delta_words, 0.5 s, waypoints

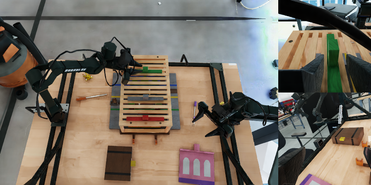R 272 831 203, -85 10 -52, -48 29 83, 80. L 5 837 512, 95 31 -1, -1 0 -100, 29. Camera 1047, 0 91 41, 100 0 0

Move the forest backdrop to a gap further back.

R right 0 tipaway 0 L right 21 down 6 away 1 tipaway 0 open 1
